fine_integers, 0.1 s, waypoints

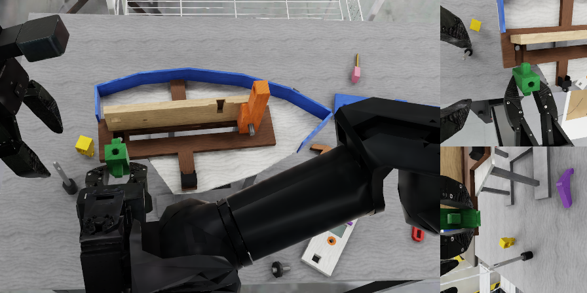R 414 85 193, 69 5 -72, -8 100 0, 30. L 436 179 201, -30 -35 -89, -95 7 29, 80. Camera 153 3 867, 40 -10 -91, -6 -99 8
41367,8475,19320,-960,23749,342,2971,43619,17930,20069,18712,-18927,606,8022

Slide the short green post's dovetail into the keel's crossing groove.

42234,8507,19432,-992,23790,321,0,43617,17934,20076,18691,-18923,698,8032
